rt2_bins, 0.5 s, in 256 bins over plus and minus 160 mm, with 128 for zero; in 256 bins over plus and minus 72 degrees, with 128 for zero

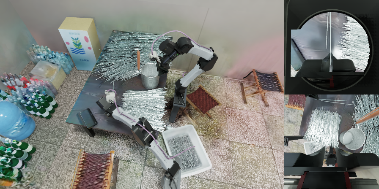R 193 -239 800, 59 22 -78, 34 -94 0, 39. L 479 -18 559, 22 -65 -73, -95 -31 -1, 2. Camera 148 500 1594, 12 -56 -82, -98 -21 0

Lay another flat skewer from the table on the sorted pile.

0 128 128 128 128 128 128 137 17 105 142 136 128 178 255
